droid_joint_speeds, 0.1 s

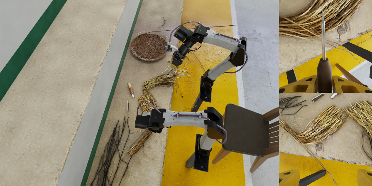R joints -11 70 72 -68 -34 2, 270 -184 251, 44 50 -75, 5 -84 -54, 61. L joints 3 96 78 -77 29 14, 285 163 152, -5 -49 -87, -16 -86 49, 14. Camera 292 605 1153, 12 -51 -85, -97 -23 0

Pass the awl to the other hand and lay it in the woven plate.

[0.10, -0.08, -0.40, 0.38, -0.37, 0.24, 0.43, -0.30, 0.02, -0.06, 0.35, 0.37, -0.48, 1.00]
